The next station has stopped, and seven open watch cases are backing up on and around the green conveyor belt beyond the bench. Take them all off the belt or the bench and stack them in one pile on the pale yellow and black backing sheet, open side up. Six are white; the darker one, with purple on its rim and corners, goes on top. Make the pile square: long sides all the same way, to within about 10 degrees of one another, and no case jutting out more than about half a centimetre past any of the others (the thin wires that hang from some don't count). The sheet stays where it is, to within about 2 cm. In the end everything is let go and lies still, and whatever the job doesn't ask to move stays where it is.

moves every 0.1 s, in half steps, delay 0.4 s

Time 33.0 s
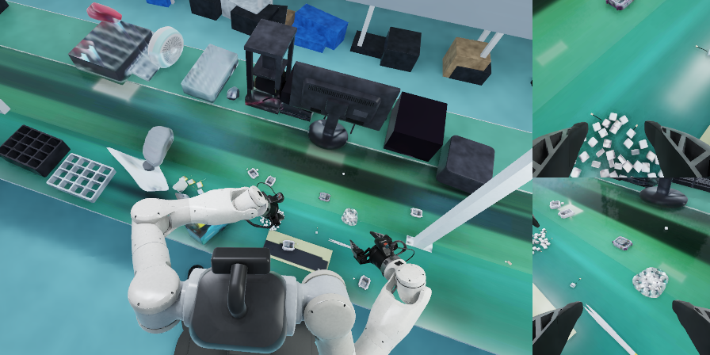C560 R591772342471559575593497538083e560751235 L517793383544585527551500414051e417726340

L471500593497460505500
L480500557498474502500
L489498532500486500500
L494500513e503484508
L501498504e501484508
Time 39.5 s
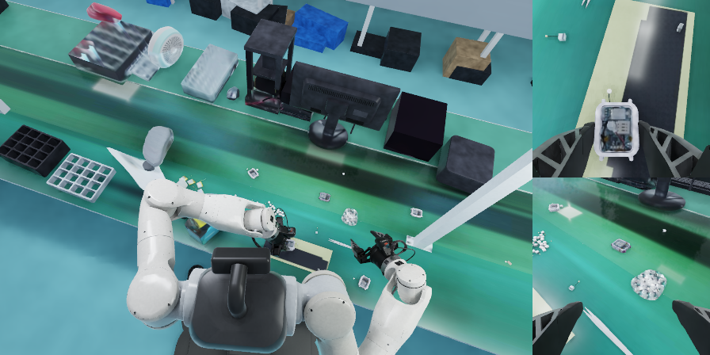C560 R591772342472558576593497537083e564746231 L527797344547588495489500401035e425709348

R497508494e534436481
R497506494e534436485
R497506494e525452492
R497506496
hold
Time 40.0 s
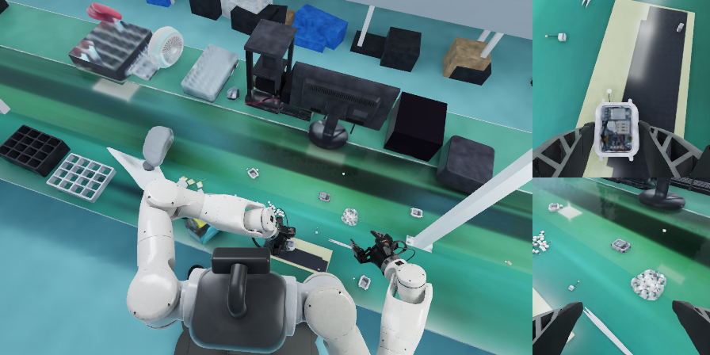C560 R591772342472558576593497537083e573731224 L527797344547588495489500401035e425709348

hold
hold
R499502496500502500470 L500500500500500500518
R499502494498504500470 L500498500500500500518
R503512481496512499483 L500484500500500500516
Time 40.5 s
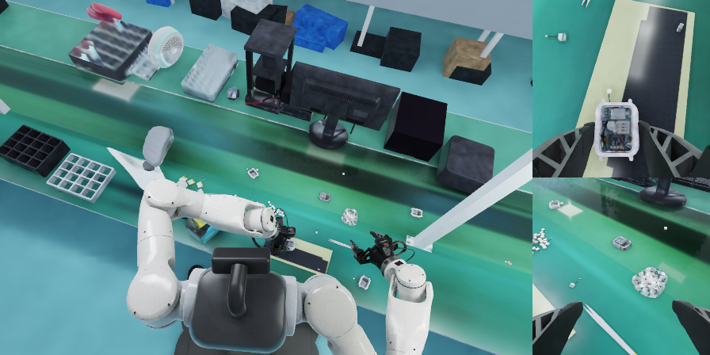C560 R591772342472559576593497537083e576724222 L527797344547588495489500401035e425709348

R506518471493520497500 L500468500
R506528455490530499500 L495440505
R505530449488534500500 L489422508500498498500
R504534445486536500500 L462420518501492492500
R502532447486536500500e416514478 L437428527500488488500e411450473
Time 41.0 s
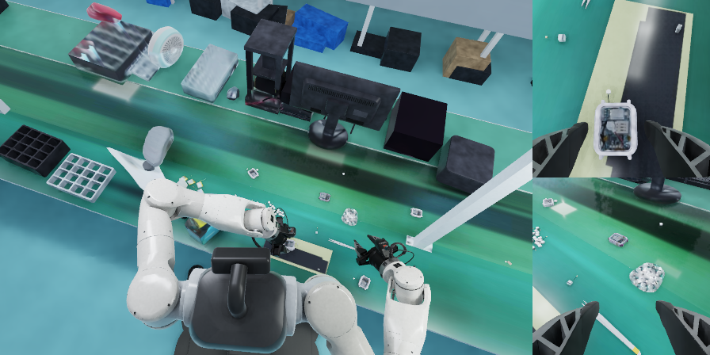C560 R592774338479561576596497529054e571724220 L527795344546588495489500401051e423706347

R502532447486538502500e415518484 L411430539500484484500e384454452
R503528451490538503500 L397428543499482482500
R503530449488536504500 L387432545499478482500
R504532447488536504500 L391432544501478482500
R505532449489536506500 L392438546501478482500
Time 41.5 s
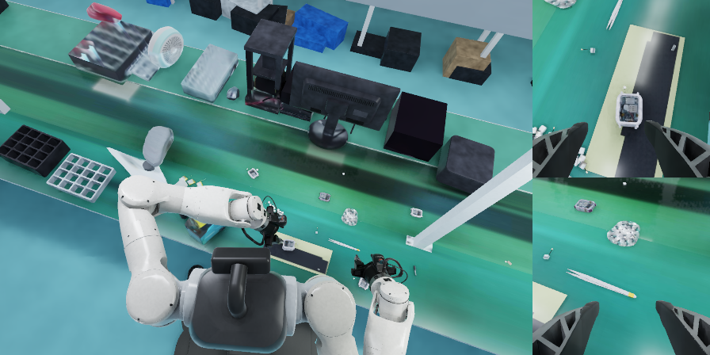C560 R594783324504571571600498496054e554724213 L515776350554584499498501400051e406698340

R503532449489538506500 L392444548503480481500e414516385
R502526459493532505500 L390458548503480481500e431526387
R501522467495526507500 L392468548503478481500
R501512480497516505500 L405482544504480485500
R499506492498508502500 L421492538504482487500
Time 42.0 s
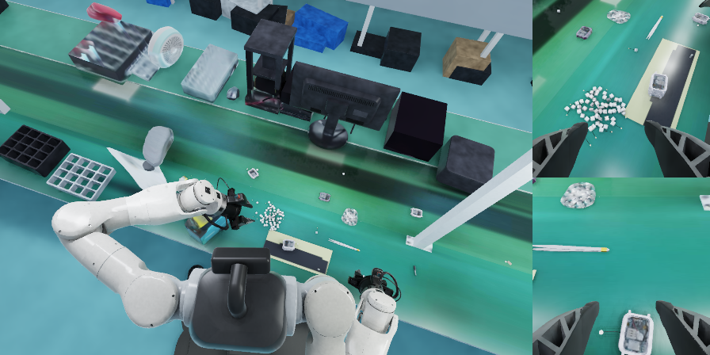C560 R596791310524578557593499463054e537727212 L486760364566574512517501402051e379694317

Re507490495 L451498521501490494500
Re513486492 L473502510500494498500
L490498503
L494500503
hold
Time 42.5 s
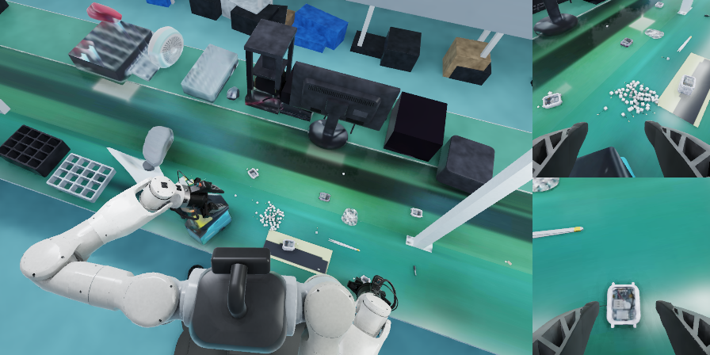C560 R596794306529581552587500451054e530729213 L465755373572565524531500405051e370698298

hold
R503510508
R508520513
R509530517
R509536519
R506534515e527510504
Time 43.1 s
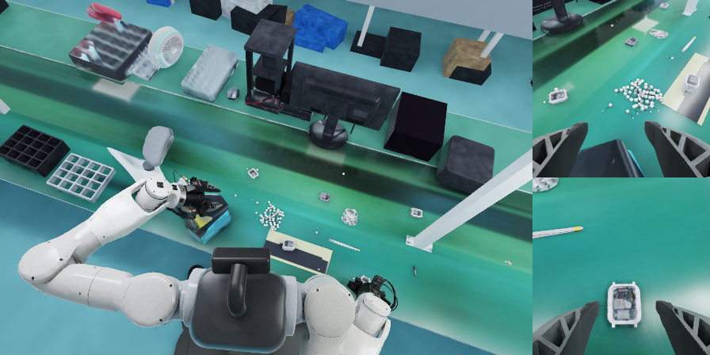C560 R596795306528581551587500451054e532728213 L463756374572565525533500406051e369698296

R503528508e524502500
R500520500
R500512498
R502504500500500500460
R502502500500500500460
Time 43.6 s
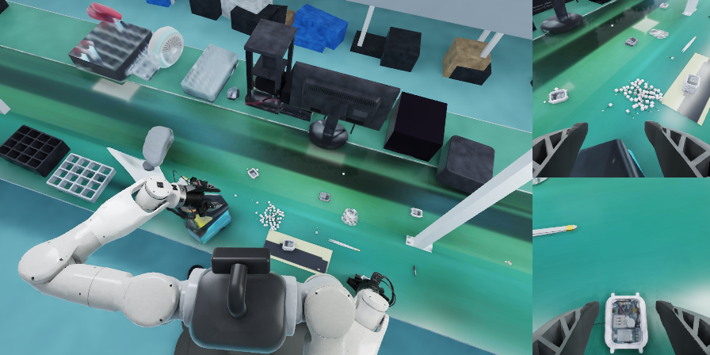C560 R598802310529581552587500451054e536732214 L463756374572565525533500406051e369698296

R502500500500500500461
R500500500500500500467e510494497
R500500500500500500467e510494497
R500502498500498500467
hold
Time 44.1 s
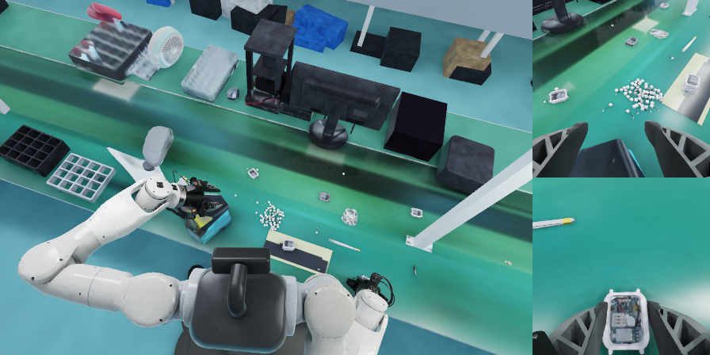C560 R598804310528581551587500452035e538732214 L463756374572565526533500406051e369698296

hold
hold
hold
hold
R502490500
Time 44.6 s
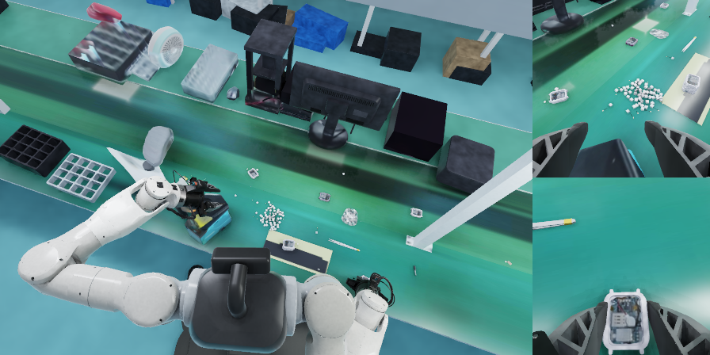C560 R598804310528581552588500452035e539730214 L463756374572565526533500406051e369698296

R502480500
R496464503500498498490
R490454503500494498490
R472458514500476500490e534456481
R457468522498460500490e556444480
R439480527498444498490
R428488535500434498490
R418494534498430500490
